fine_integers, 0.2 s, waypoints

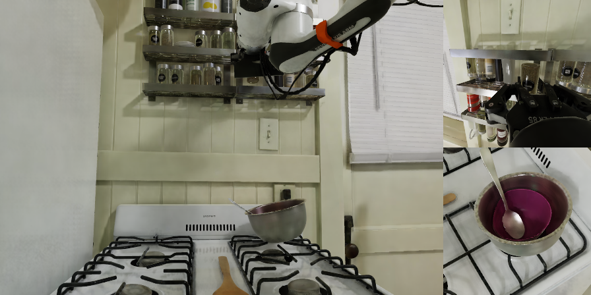R 747 -91 557, 76 -64 -9, 64 76 -4, 43. Camera 47 529 209, 81 -58 9, -58 -82 0
74661,-9097,55689,5545,16013,-5567,4330

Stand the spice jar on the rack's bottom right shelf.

75971,-9383,55473,5201,14813,-5474,329
